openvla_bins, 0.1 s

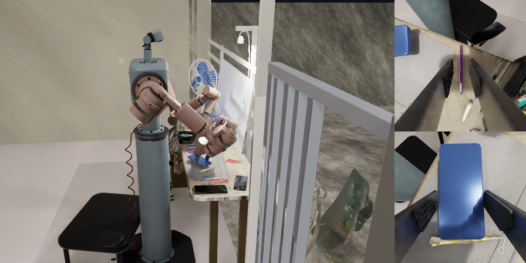R 24 163 1996, -28 67 68, 83 -19 52, 71. L -26 63 2188, -44 89 8, -47 -31 83, 25. Camera 875, 0 -94 -34

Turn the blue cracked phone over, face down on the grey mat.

128 130 128 128 128 129 170 128 128 128 128 128 128 77
